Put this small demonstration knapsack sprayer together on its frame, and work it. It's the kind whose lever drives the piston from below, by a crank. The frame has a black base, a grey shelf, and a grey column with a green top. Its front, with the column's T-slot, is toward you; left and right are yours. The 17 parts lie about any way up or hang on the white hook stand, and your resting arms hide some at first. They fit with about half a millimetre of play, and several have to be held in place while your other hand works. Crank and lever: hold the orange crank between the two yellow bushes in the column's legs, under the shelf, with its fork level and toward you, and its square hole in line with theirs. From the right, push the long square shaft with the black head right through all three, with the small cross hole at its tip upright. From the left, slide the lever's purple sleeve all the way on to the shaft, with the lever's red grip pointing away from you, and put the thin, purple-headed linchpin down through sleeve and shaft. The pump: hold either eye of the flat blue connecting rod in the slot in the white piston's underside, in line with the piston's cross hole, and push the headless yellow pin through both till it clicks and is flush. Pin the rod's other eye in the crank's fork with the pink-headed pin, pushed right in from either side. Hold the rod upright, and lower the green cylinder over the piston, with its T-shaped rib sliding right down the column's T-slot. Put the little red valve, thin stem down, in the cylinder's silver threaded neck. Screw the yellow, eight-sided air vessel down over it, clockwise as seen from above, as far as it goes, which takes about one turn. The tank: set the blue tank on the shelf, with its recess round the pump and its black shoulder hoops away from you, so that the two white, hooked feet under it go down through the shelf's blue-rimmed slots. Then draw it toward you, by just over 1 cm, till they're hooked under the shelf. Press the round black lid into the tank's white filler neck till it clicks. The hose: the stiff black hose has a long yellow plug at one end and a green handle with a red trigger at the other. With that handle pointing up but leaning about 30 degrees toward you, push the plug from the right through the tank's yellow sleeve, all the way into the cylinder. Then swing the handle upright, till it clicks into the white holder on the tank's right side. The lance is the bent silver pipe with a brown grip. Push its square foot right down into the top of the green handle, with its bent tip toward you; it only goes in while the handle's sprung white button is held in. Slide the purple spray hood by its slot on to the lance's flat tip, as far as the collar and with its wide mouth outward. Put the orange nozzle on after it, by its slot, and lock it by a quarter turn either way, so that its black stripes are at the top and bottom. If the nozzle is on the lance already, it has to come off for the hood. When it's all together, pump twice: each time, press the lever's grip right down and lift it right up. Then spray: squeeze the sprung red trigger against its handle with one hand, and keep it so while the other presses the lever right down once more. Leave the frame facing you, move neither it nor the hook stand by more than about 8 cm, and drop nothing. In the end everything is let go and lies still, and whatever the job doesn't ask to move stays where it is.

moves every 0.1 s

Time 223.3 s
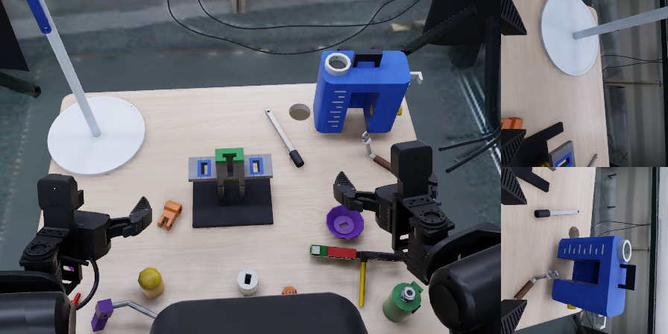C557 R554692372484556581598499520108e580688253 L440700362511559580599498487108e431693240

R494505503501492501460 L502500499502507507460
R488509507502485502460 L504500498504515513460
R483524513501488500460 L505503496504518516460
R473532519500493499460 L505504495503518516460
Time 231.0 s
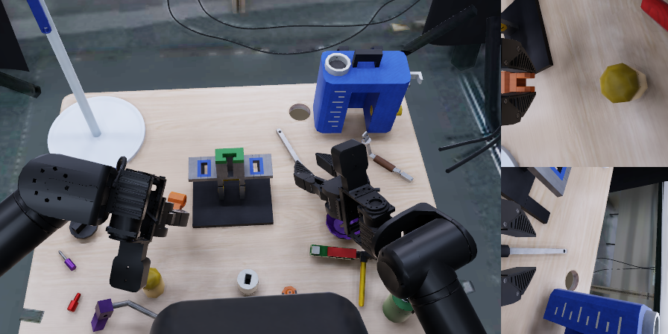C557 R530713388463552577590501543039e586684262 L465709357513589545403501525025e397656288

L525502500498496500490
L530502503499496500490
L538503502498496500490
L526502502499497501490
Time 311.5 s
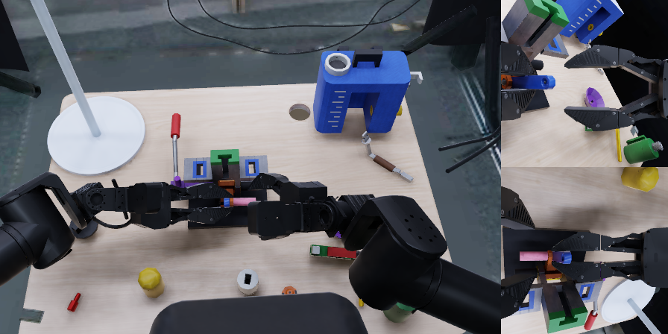C557 R503705359447576537496454589059e604666283 L491709364585544528503550413016e392656283

R512495499484493513500
R511499492484492514500
R511505480484492514500
R512510471484492513500
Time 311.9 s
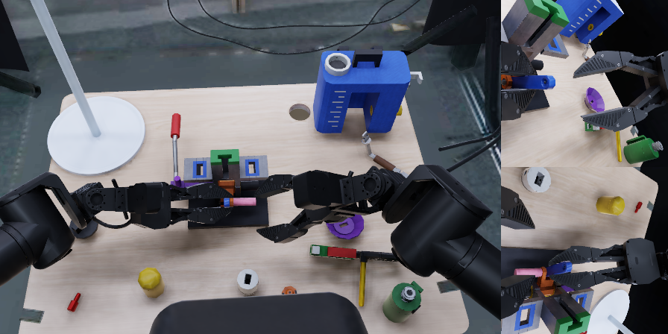C557 R505704353429569512491474596059e609664278 L491709364585544528503550413016e392656283

R512515461483492513500
R512516458483492513500
R511517455482492513500
R510517455482491513500
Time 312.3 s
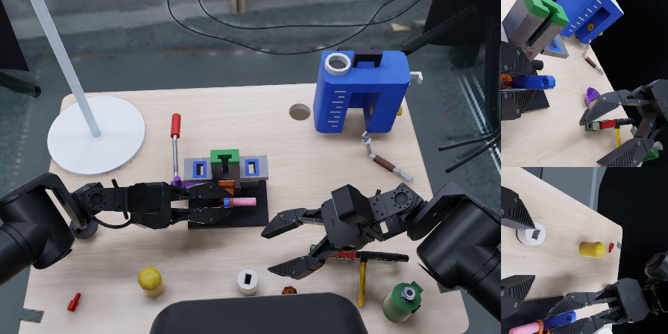C557 R509709335417554485480496598059e612665271 L491709364585544528503550413016e392656283

R507512474490495507500
R503506493497500502500
hold
hold
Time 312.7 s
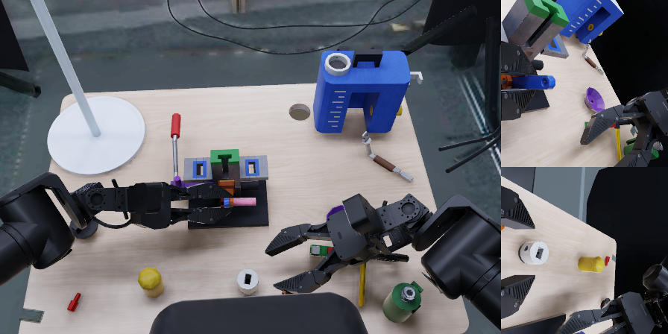C557 R510712331415549480478501598059e612666269 L491709364585544528503550413016e392656283

hold
hold
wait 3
R491507499
R484513498500499500500
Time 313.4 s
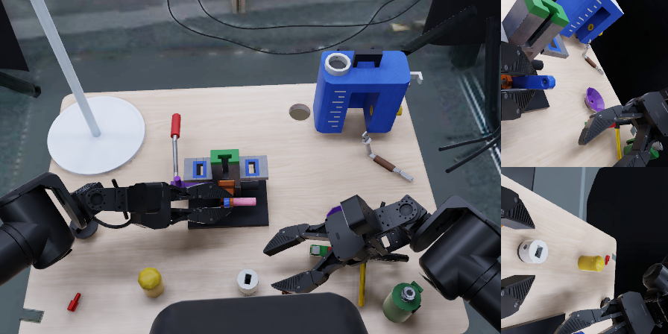C557 R508713330415549481478500598059e611667269 L491709364585544528503550413016e392656283

R483514496
R487510497
R488509498500499500500
R489508498
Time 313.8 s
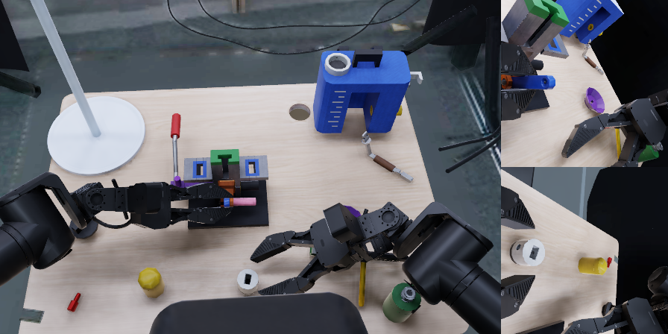C557 R503718329415549479477501597059e607670270 L491709364585544528503550413016e392656283

R491506498
R494504499
R495504499
R494504499
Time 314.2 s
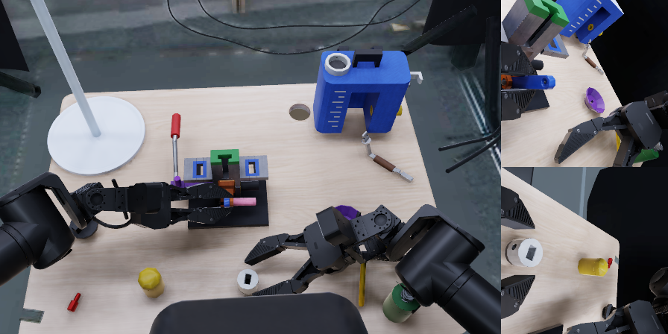C557 R501719329415549479476500597059e606671270 L491709364585544528503550413016e392656283

R493504499
R493504499
R496503499500499500460
R498502500499499500460
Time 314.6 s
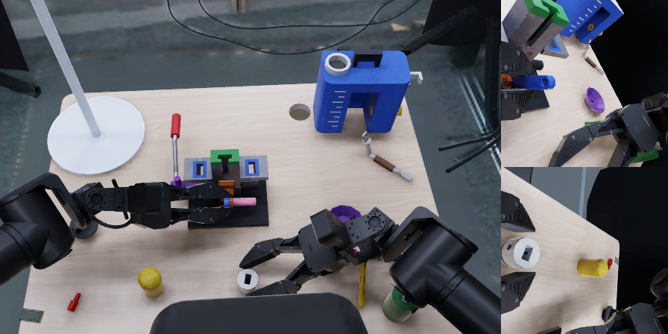C557 R499720328415549479476501597045e604672270 L491709364585544528503550413016e392656283

R500501500500500499460
R500501500500500499463
R500501499500500500463
R500501499499500500463
